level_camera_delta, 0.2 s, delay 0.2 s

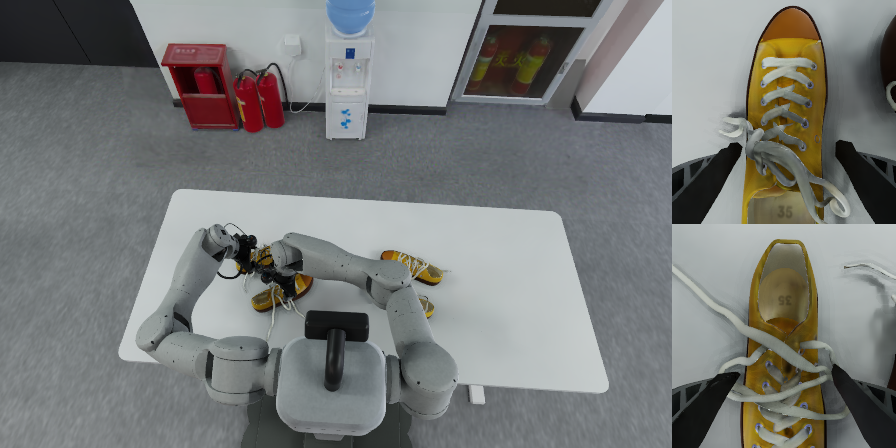R -175 1266 493, -21 97 -11, -46 0 89, 82. L -264 1269 622, 40 89 24, 42 5 -90, 82. Camera 1321, 1 86 52, 100 -2 0

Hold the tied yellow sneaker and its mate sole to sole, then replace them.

R498515497500500500500 L502512502499502498500
